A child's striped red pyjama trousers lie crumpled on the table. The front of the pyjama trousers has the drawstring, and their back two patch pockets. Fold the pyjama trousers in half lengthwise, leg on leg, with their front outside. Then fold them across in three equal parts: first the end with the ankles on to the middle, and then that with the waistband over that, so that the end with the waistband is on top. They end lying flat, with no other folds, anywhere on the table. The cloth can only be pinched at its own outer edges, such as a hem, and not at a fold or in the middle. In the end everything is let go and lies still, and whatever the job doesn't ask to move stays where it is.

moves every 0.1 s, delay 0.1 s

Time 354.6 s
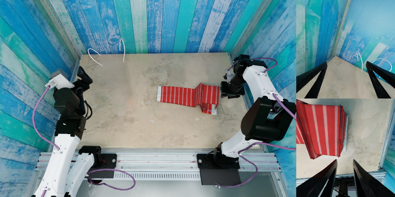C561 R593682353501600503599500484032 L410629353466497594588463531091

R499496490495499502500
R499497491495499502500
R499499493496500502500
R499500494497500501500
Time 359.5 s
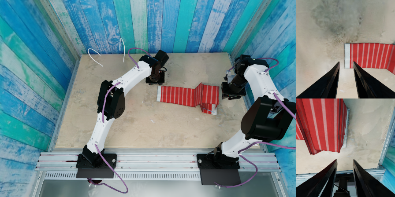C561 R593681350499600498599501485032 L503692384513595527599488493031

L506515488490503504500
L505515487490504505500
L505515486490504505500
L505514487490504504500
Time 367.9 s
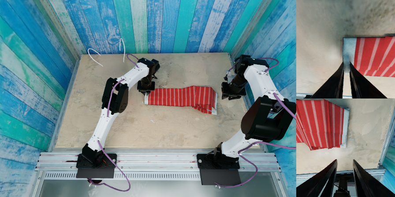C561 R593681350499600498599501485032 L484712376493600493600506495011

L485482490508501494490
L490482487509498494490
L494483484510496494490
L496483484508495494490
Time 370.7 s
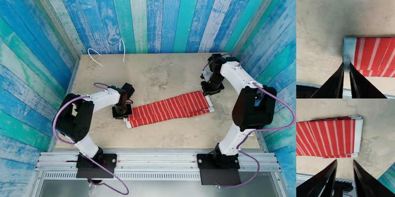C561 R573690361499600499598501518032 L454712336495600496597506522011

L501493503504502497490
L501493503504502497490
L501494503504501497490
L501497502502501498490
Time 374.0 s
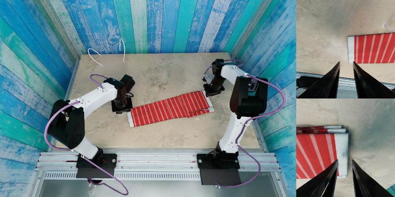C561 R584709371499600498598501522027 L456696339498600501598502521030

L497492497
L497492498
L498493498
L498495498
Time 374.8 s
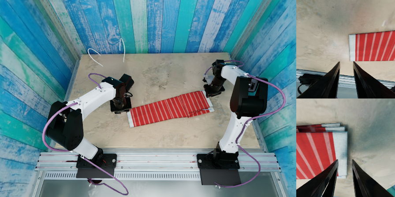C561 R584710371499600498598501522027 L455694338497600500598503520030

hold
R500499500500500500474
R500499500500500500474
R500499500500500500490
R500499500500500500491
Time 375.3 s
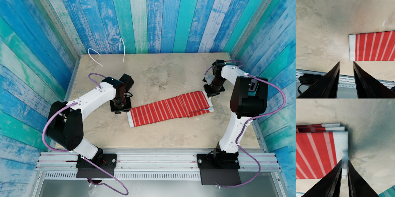C561 R584710371499600498598501522011 L455694338497600500598503520030

R500499500500500500491
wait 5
R498490500500500502491
R496481500
R492468498499500506491
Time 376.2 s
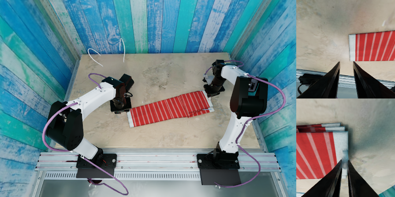C561 R584709370499600498598501522011 L455694338497600500598503520030

R487455498499500509491
R483449497499500512491
R479448493498499513491
R483459491498499510491
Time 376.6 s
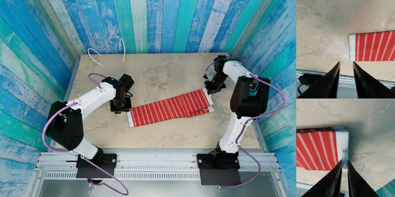C561 R582702371494600496597507521011 L455694338497600500598503520030

R487469491499499507491
R491478492500500505491
R493481495501500504491
R494481497502500503491
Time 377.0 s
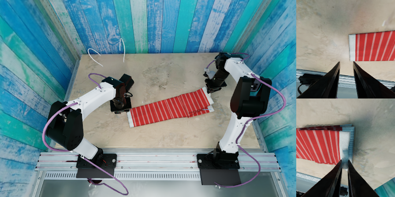C561 R580698370489599493597513521011 L455694338497600500598503520030

R494481498502500503491
R496482500503500502491
R497487501
R498495500
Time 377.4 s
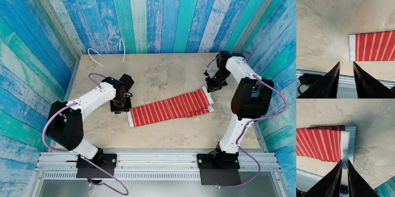C561 R579693369486599494597514521011 L455694338497600500598503520030

hold
R500503500
R500503501
R500503501
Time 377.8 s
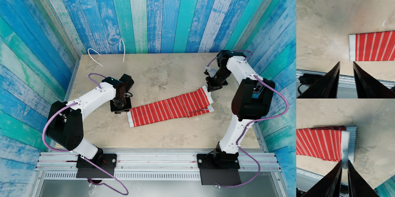C561 R578692369486599495597515521011 L455694338497600500598503520030

R500503501
R500502500
R500502501
R500503501
R500502501
R500502501
R493490499499500504491 L486495501500501500500
R485477497498500508491 L472491501500503500500
R486477497497500508491 L474491500500503500500
R481473494496500510491 L469489496499505500500
R477472488494500512491 L465489491497508501500
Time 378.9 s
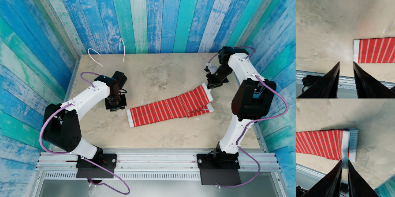C561 R576686371481598497596519521011 L449692341499600504597500522030

R472468486493500514491 L458488489496508502500
R467467486496501515491 L454487487495508502500
R463468484498502516491 L456487486495510501500
R461467483500503517491 L457486487495511501500
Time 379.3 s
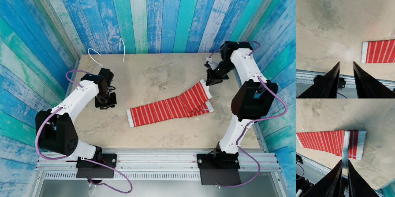C561 R570677369470595496593530521011 L436688342498600504598501520030

R460460484502504517491 L458484489495511501500
R460457484503505518491 L460483490496511500500
R459459484502505518491 L460484490496511500500
R458462486501505518491 L460485489496511500500
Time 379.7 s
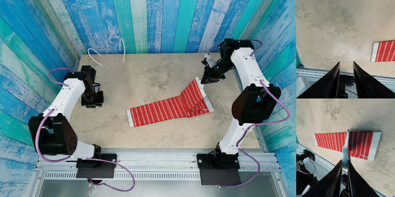C561 R560667366457590500588543521011 L421683342498600504599502517030

R458463486500504518491 L462485489495512499500
R457463486499504518491 L462486490495512499500
R457463486498503518491 L464488490494512498500
R456462486497503518491 L465492490493511498500
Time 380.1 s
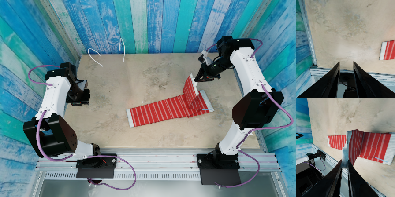C561 R549659363444583502581555519011 L406677342496600506599503512030

R456461486497502517491 L468493490493511497500
R455462486496501516491 L474495491493510497500
R454463485495500516491 L479496492493509497500
R455464485494499515491 L484498492493509496500
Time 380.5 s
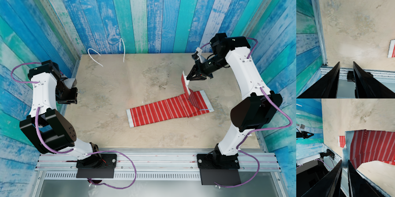C561 R537651360434575499573566517011 L393673342495600506600504507030

R454472484492498513491 L492501492493507496500
R452479484491497512491 L499503491494505496500
R452488485490496510491 L505505492494504496500
R452495488490495508491 L506505492495503496500
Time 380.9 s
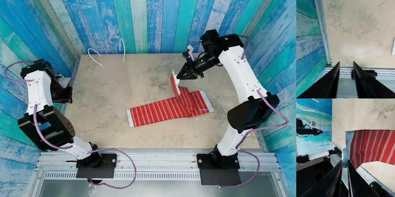C561 R523643355427568493566573517010 L389671342496600505600504503030

R451499493490495506491 L505505493495502496500
R451502495490494505491 L505505493495502496500
R452509496493496504491 L505505494496501496500
R454514495495498504491 L504504496497501497500
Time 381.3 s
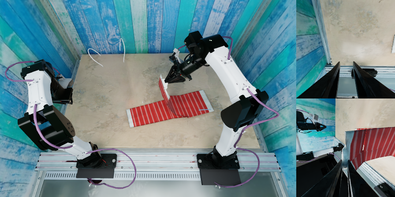C561 R510643350426565481563576515010 L390672340497600502600503501030

R456517495497500504491 L503502498
R458524497498501504491 L502501499
R460525499501502504491
R463525500503502504491
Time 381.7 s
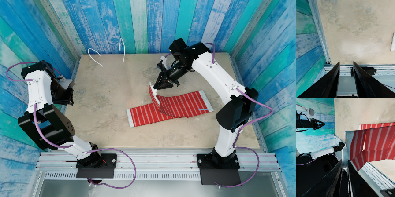C561 R498652346427564474563577511010 L391672340499600500600501500030

R464523501505503504491
R465522502507503504491
R466521502507503503491
R466522503508502503491
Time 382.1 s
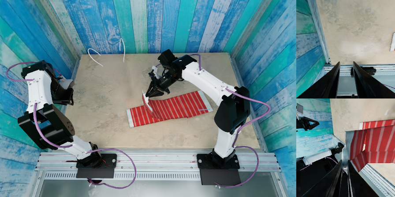C561 R489663343428564472564576509010 L391672340499600500600501500030

R467525503508502503491
R468531503506502502491
R469537504505503501491
R469539505504503501491
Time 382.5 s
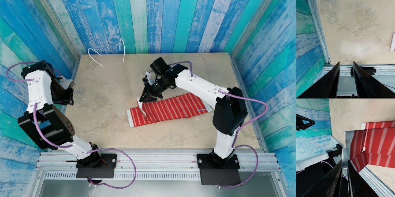C561 R481670340428564474564576513010 L391672340499600500600501500030

R472540506504503501491
R476535506503502501491
R479529506504502501491
R482524506504502502491
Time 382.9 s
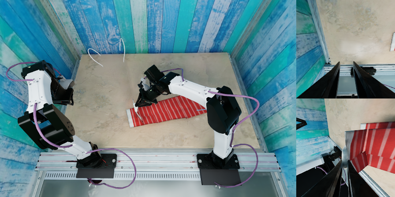C561 R475680339429566475565575513010 L391672340499600500600501500030

R484522504503502501491
R486522503
R487520504
R488520503
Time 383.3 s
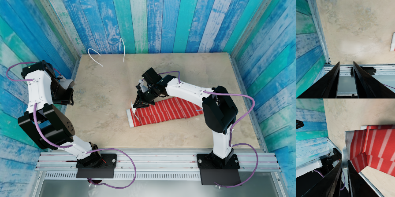C561 R472684339428566477564575513010 L391672340499600500600501500030

R489520502
R489520501
R490519501
R491516502
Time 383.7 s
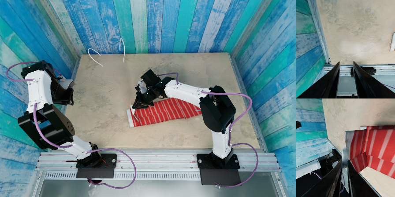C561 R471687339428566477565575513010 L391672340499600500600501500030

R492513503
R493512502
R493512502
R494510501
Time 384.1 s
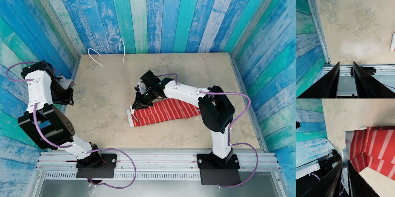C561 R470688339428566477564575513010 L391672340499600500600501500030

R495506502
R497500503
R498498502
hold
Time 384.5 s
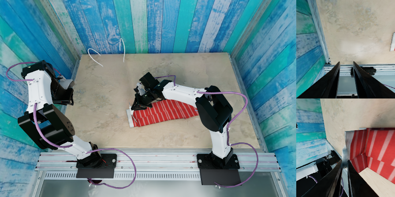C561 R469691340428566478564575514010 L391672340499600500600501500030

hold
hold
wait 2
R493504498
R485508496
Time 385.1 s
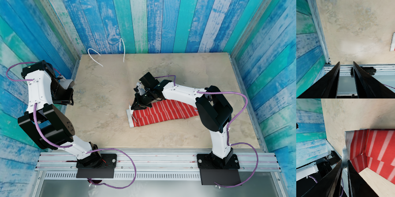C561 R469690340427565479564575514010 L391672340499600500600501500030

R477513495500500501491
R472515496500500503491
R472518498
R475525498
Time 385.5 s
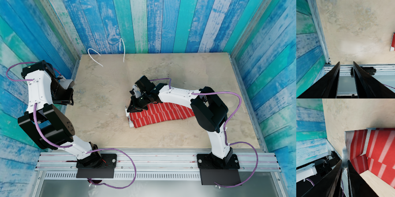C561 R462693337426563478561577516010 L391672340499600500600501500030

R480534497497502500491
R486543495495502499491
R503545499495502498491
R515533503497502499491
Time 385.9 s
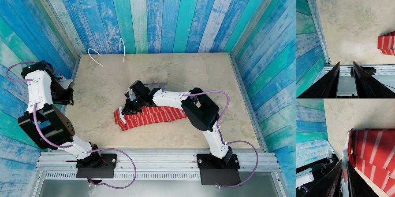C561 R455701336424561477559579515010 L391672340499600500600501500030

R513512506
R512499510502500503491
R514493514502501504491
R517493514502500504491
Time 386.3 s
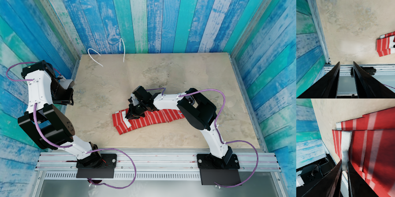C561 R459709334426563476562578512010 L391672340499600500600501500030

R516491511502499504491
R515489508501499503491
R515488505
R516488505
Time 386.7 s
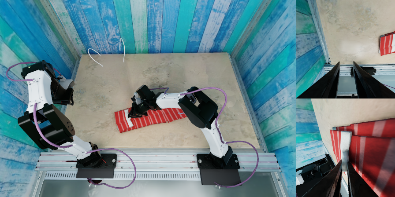C561 R462710337424561477560579512010 L391672340499600500600501500030

R516488505
R516488506
R514488505
R511488504
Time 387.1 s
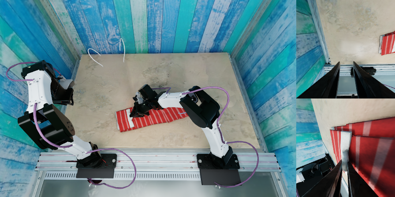C561 R465710338424561477560579512010 L391672340499600500600501500030

R509488503
R508488503
R508488503
R507488503
